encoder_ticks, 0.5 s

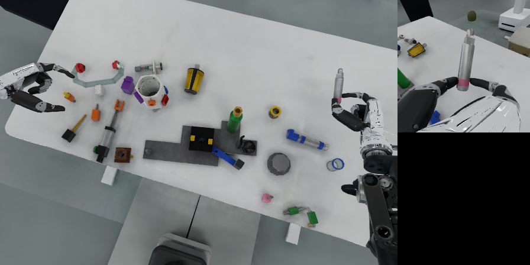R joints 46 -25 38 51 -45 -9 -12, 598 -227 148, 50 77 -39, 80 -58 -13, 17, tips -1 107 196, -2 158 204, -11 117 143, -31 122 144, -48 129 144. L joints -26 73 -25 -74 40 -14 -31, 375 379 178, 21 -92 -34, 97 25 -6, 76, tips 25 82 197, 27 182 208, 31 119 145, 49 121 142, 66 128 140. Camera 241 -21 760, 25 12 -96, 36 -93 -2
2576,1765,2484,2634,1537,1950,1909,17,-1,107,196,-2,158,204,-11,117,143,-31,122,144,-48,129,144,1749,2878,1761,1206,2503,1893,1692,76,25,82,197,27,182,208,31,119,145,49,121,142,66,128,140

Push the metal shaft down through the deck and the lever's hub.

2481,1926,2670,2703,1773,1978,2056,0,-1,107,196,-2,158,204,-11,117,143,-31,122,144,-48,129,144,1749,2878,1761,1206,2503,1893,1692,74,25,82,197,27,182,208,31,119,145,49,121,142,66,128,140
